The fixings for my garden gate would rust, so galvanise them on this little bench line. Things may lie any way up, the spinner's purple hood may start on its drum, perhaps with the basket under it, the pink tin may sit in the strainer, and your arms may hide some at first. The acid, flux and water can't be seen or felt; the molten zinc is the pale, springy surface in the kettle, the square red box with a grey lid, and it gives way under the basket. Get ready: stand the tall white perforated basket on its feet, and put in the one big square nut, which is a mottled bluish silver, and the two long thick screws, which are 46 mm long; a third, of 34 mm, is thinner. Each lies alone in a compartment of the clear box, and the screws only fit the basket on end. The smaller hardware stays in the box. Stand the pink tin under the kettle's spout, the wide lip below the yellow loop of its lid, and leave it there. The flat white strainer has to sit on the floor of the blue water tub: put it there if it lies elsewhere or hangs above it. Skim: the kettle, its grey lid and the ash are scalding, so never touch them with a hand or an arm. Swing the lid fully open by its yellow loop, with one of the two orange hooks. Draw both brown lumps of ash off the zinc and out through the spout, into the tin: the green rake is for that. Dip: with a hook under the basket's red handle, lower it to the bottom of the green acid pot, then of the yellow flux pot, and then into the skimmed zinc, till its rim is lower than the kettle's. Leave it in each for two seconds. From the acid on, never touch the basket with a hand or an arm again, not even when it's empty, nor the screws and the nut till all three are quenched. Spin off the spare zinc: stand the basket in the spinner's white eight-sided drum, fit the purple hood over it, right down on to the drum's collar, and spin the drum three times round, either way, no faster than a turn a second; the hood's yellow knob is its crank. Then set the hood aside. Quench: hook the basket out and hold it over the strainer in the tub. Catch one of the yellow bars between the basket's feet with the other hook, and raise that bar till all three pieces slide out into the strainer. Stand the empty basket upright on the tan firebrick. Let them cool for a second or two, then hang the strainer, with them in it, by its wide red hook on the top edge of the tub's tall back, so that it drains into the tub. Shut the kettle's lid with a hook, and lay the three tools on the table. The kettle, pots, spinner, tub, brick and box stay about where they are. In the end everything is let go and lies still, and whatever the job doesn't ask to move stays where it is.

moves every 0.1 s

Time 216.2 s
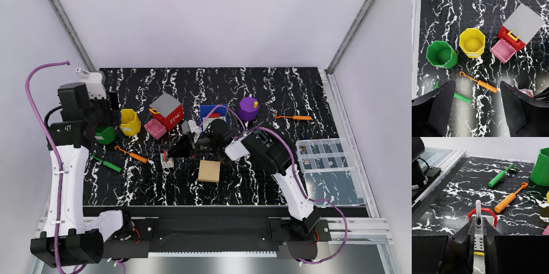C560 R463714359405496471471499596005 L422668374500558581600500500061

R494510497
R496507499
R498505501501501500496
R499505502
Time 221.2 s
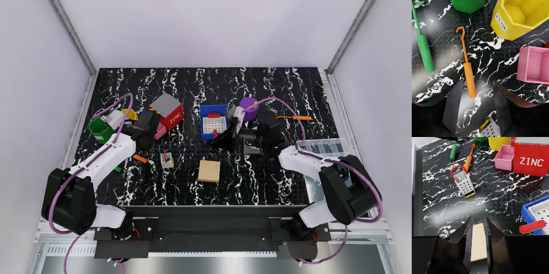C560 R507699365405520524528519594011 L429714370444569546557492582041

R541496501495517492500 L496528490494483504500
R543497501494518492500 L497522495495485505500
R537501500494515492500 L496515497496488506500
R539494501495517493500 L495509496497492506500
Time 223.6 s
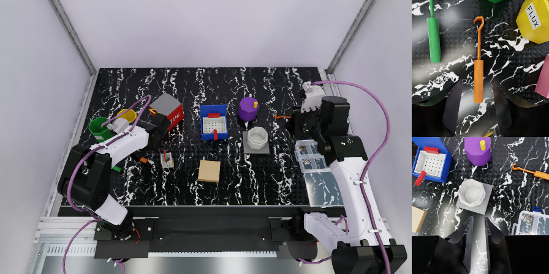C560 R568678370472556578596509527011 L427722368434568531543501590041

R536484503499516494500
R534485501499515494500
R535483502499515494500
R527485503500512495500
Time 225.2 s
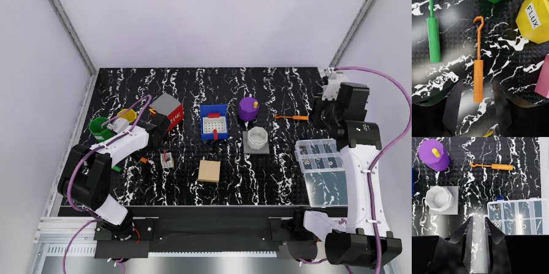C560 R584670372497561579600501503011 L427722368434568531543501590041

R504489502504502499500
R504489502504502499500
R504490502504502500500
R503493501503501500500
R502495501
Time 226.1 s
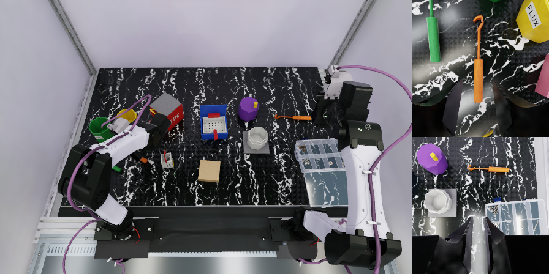C560 R586668372499559581600500501011 L428722368434568531543501590041

R500498501
hold
hold
hold
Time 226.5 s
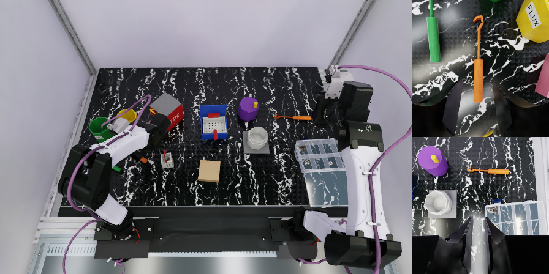C560 R586668373499558581600500501011 L428722368434568531543501590041

hold
L495513506502501500500
L491524511504501499500
L490528512504501499500
L486532506
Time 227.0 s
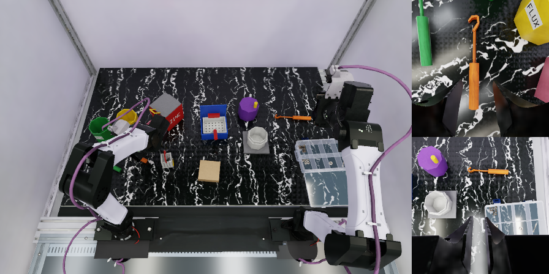C560 R586668373499558581600500501011 L427727370435568533543498590041

L488527505
L490523503500501500500
L490520499498501501500
L491517496497500501500
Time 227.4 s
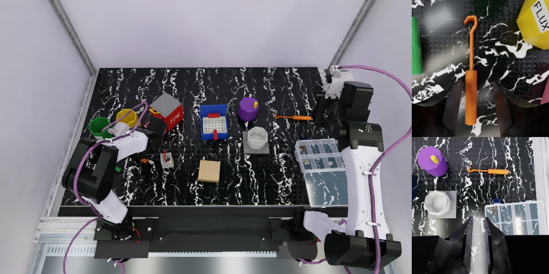C560 R586668373499558581600500501011 L425733372435568534544497590041

L490516492496500501500
L489515490495500501500
L490514489495500502500
L493508493497501502500
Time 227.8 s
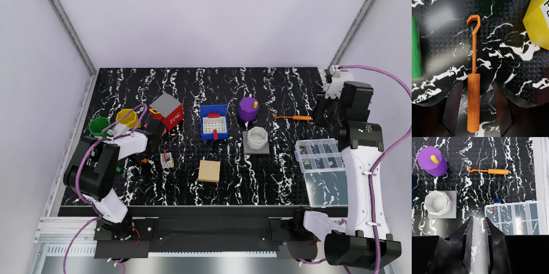C560 R586668373499558581600500501011 L423735371435569532543499590041

L496503497
L496502497
L496502496
L496502497
L496502497
L496502496
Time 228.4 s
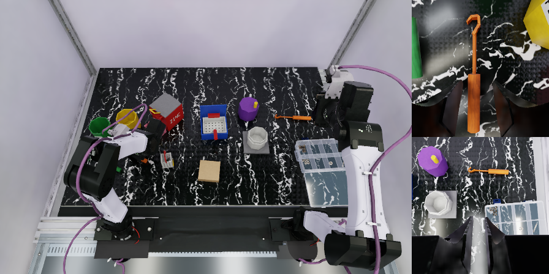C560 R586668373499558581600500501011 L423736371435569532544499590041

L496502497
L496502497
L496502497
L497502497
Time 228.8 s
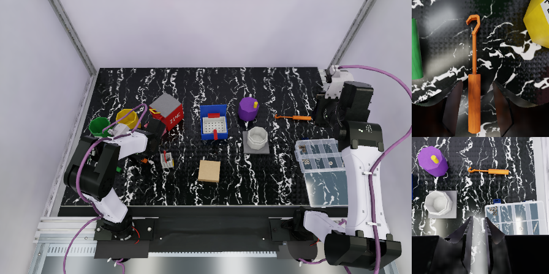C560 R586668373499558581600500501011 L423736371435569532545500589041

L497502497
L498501497
L498501497
L498501497
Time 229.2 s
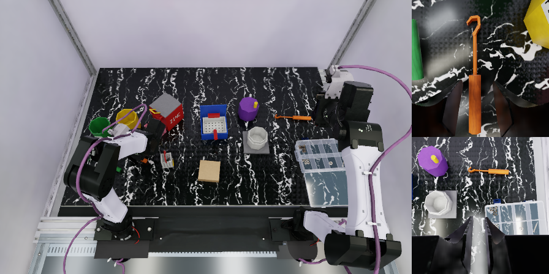C560 R586668373499558581600500501011 L423736371435568532545500589041

L498501497
L499501497
L499501497
L500501498500499499460
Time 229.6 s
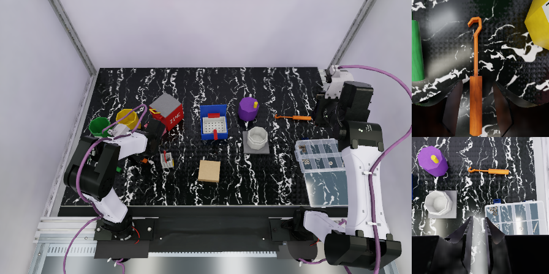C560 R586668373499558581600500501011 L423736371434568532545501590041

L500501498500499499460
L502501500501500498471
L504501502501500497485
L504501502501500497485
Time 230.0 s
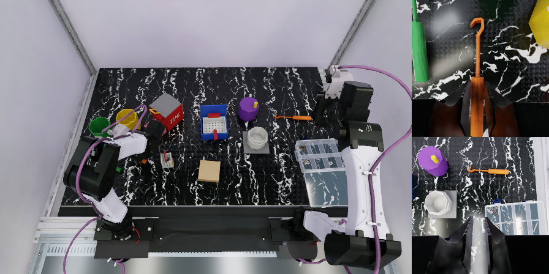C560 R586668373499558581600500501011 L422736370433567532544502590016

L504501502501500497485
L504501502
L504501502
L504501502
L504501502
L504501502
L504501502
L504501502
L504501502
L502484497498500498490
L501466493495501500490
L499451488492507504490
L498438490493514508490
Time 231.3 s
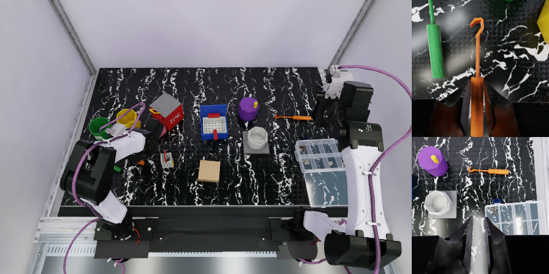C560 R586668373499558581600500501011 L421730366432568528546508589016

L498444490493519511490
L495455487491522515490
L495464489489522518490
L494469490488522520490
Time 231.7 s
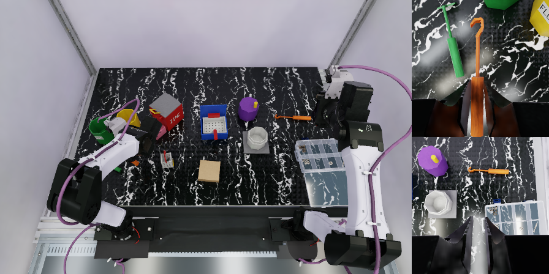C560 R586668373499558581600500501011 L420720363433566535558517579016

L494471491487522521490
L494471492487522521490
L494470494488522521490
L495470496489522521490
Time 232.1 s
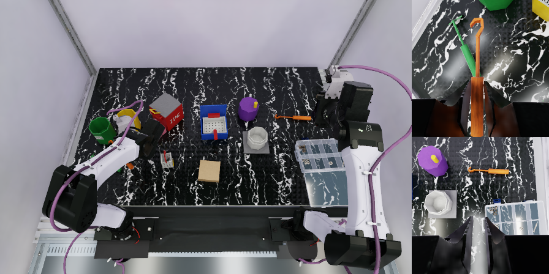C560 R586668373499558581600500501011 L419714360431560541570539560016

L495470497489522521490
L496470499489521521490
L498470502489521520490
L499470504490521520490
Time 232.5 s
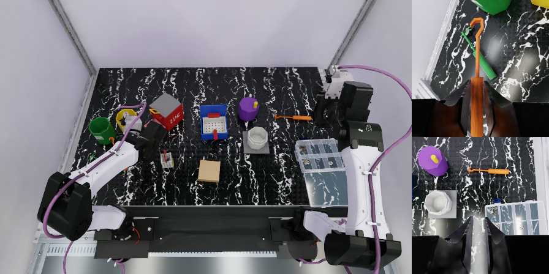C560 R586668373499558581600500501011 L419709358431555547573556539016

L501470506490522520490
L501470507491522520490
L503471509492522519490
L504471510492521519490
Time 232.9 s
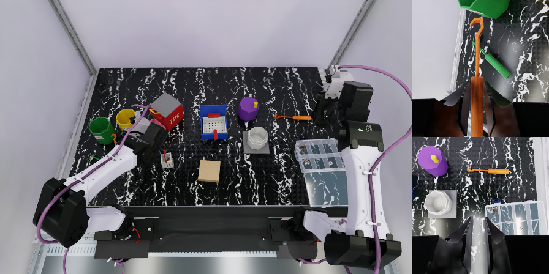C560 R586668373499558581600500501011 L419705358433552553569570518016

L505471512492521519490
L506471513492521519490
L506472513493521519490
L507472514493522518490
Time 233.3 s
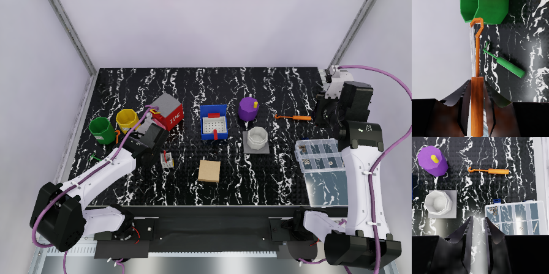C560 R586668373499558581600500501011 L420701360438549561557582493016

L509473515493522517490
L511474516493522516490
L513475517492522516490
L514477518492523516490
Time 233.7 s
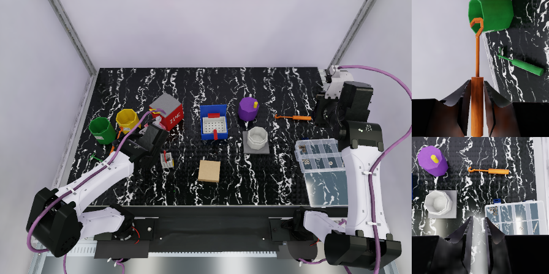C560 R586668373499558581600500501011 L421696363442547566540588473016

L515479519491523515490
L516480519491523514490
L518480521491524513490
L520479522491524513490
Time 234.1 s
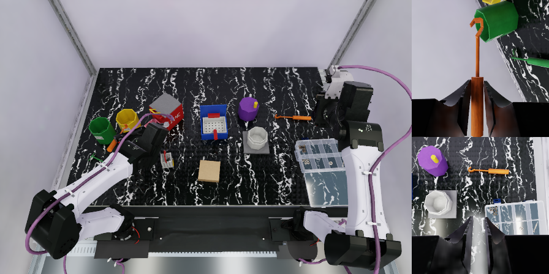C560 R586668373499558581600500501011 L423694366448548570519587455016

L520477524493524512490
L520474526494523511490
L521473529494523510490
L523473531494524510490
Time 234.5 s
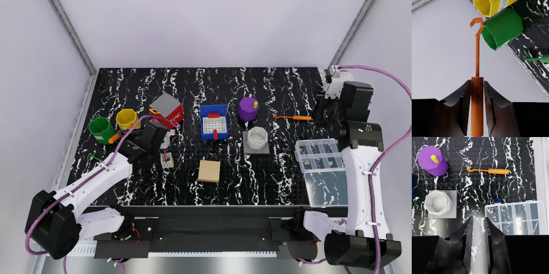C560 R586668373499558581600500501011 L426693370455551573496581441016

L524472534495523510490
L525474536495523510490
L526477538495522510490
L526477540496521509490
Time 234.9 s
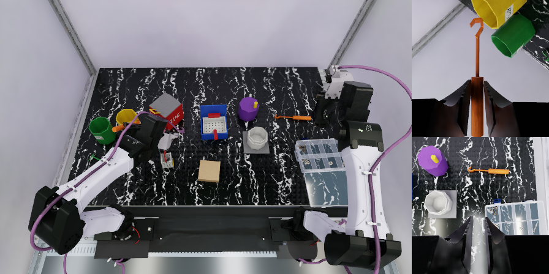C560 R586668373499558581600500501011 L430691377462556574474570434016

L526478540498518506490
L525479539500515503490
L521479531503511500490
L520483523505508498490
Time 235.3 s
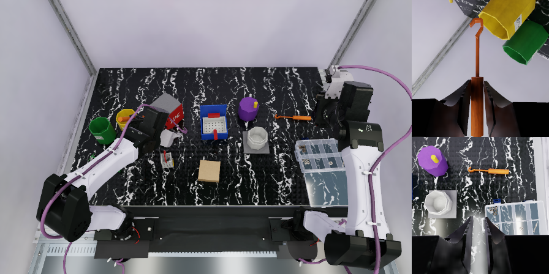C560 R586668373499558581600500501011 L433692384466559573462562432016

L520485517506506496490
L519487515507505496490
L520489514507505495490
L519489513507505495490
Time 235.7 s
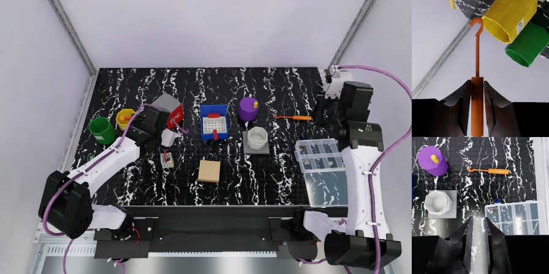C560 R586668373499558581600500501011 L434693385467559573460562432016

L520491511506505495490
L515491510505504496490
L510490509505502497490
L509489508505502496490
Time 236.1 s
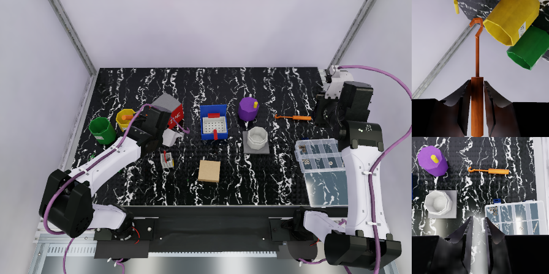C560 R586668373499558581600500501011 L435693386468559574460563433016

L509489508505502496490
L510489508505502496490
L510489508505502496490
L510489508505502496490
L510489508505502496490
L509489508505502497490
L508490507505502497490
L507490506504502498490
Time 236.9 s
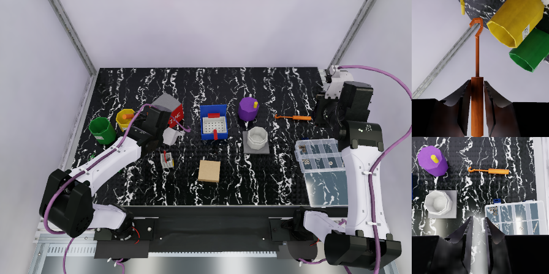C560 R586668373499558581600500501011 L436692387470558576461565435016

L505492504503501498490
L503493503
L501496501
hold
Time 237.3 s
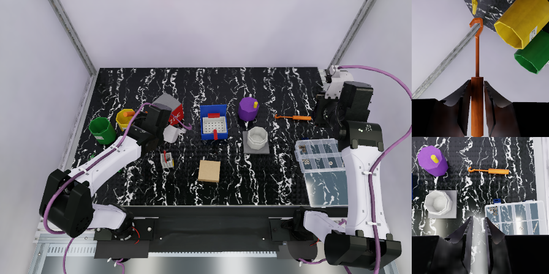C560 R586668373499558581600500501011 L438690389471556578461567437016

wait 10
L501505502498500502490
L502510506496500502490
L502509506496500502490
L502510506496500502490
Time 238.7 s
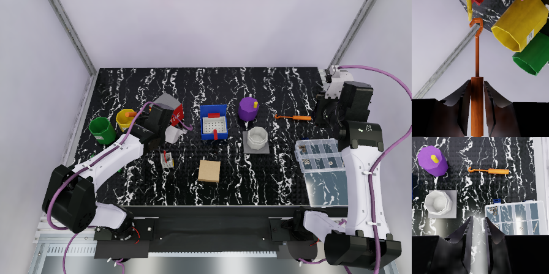C560 R586668373499558581600500501011 L438693389470558576460565435016

L502508505497500502490
L501506504
L501507505498500502490
L501506505498500502490
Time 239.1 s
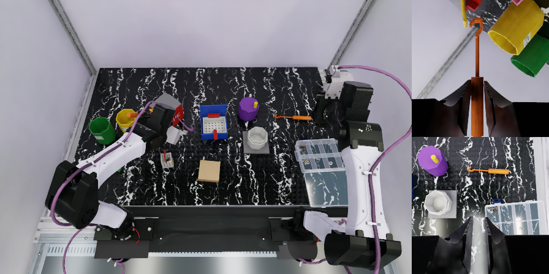C560 R586668373499558581600500501011 L439695390469560574459562433016

L502506505
L500506503498500501490
L499505501
L499502501
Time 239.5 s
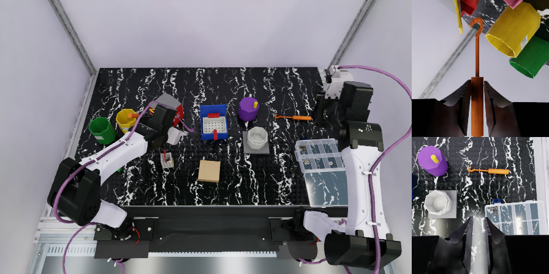C560 R586668373499558581600500501011 L439697390469561573458560432016

L499502501
L499502501
L499502501
L499502501
L499502501
L499502500
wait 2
L500502500
L500502499
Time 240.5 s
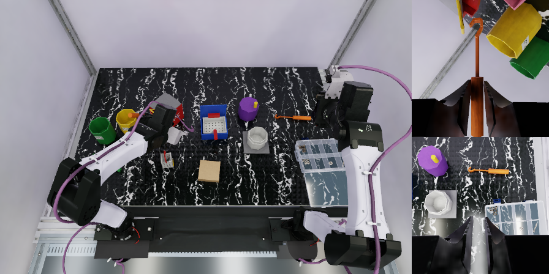C560 R586668373499558581600500501011 L439697391469561573458561432016

L500502499
L499503499
L499502499
L499502499
L499502499
L499502499
L499502499
hold
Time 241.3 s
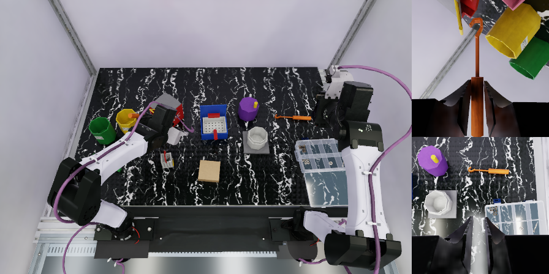C560 R586668373499558581600500501011 L439698391469561573458560432016

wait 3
L502500503
L504501506502500500490
L504501506
L504498507503500499490
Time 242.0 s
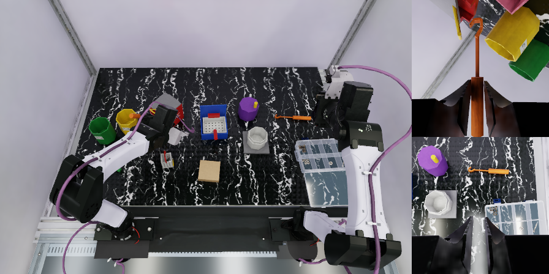C560 R586668373499558581600500501011 L440699391469561573458560432016

L503496507504499498490
L504496507504499498490
L505497508504499498490
L503496506504499498490
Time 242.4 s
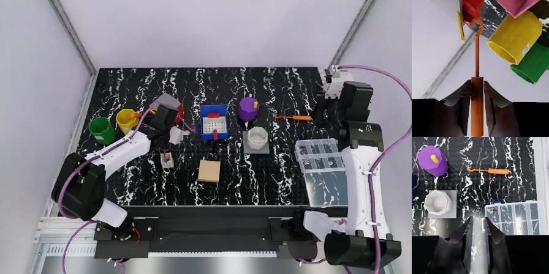C560 R586668373499558581600500501011 L440700393469560574458561433016

L501494504503499498490
L500493503503499499490
L501494502503499499490
L501494502503499499490
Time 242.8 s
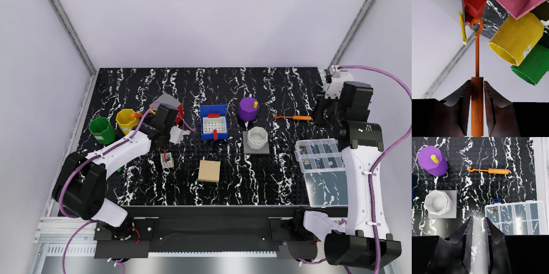C560 R586668373499558581600500501011 L441700393470560574459562433016

L501494502
L499495501
L499495501
L499495501
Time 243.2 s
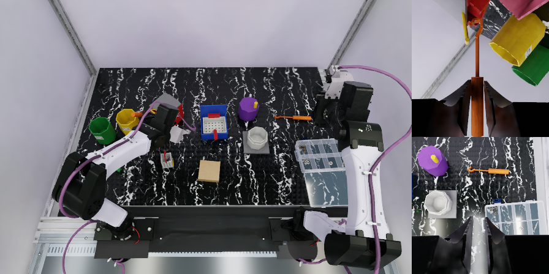C560 R586668373499558581600500501011 L441700394470559575459563434016

L499496500
L499496500
L499496500
L499497500
L500497500
